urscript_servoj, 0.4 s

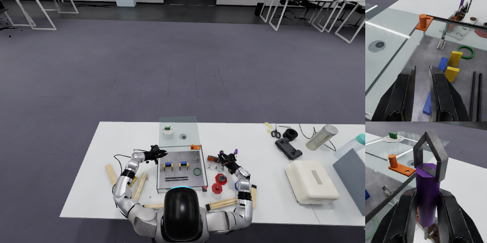R joints -8 -50 -13 5 40 23 41, 363 -244 159, 84 50 -21, 51 -86 0, 16. L joints -54 55 -46 24 -54 14 -52, 382 86 160, 38 -84 -38, -91 -41 0, 13. Camera -108 13 1027, 65 -3 -76, -3 -100 2
servoj([-0.1435, -0.8715, -0.2338, 0.0905, 0.6907, 0.3972, 0.7216]) # right
rq_move(207) # right
servoj([-0.9473, 0.9572, -0.8008, 0.4116, -0.9491, 0.2432, -0.9102]) # left
rq_move(217) # left

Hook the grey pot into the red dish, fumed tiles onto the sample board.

servoj([-0.0661, -0.8694, -0.2774, -0.0057, 0.7248, 0.4182, 0.6892]) # right
rq_move(255) # right
rq_move(220) # left
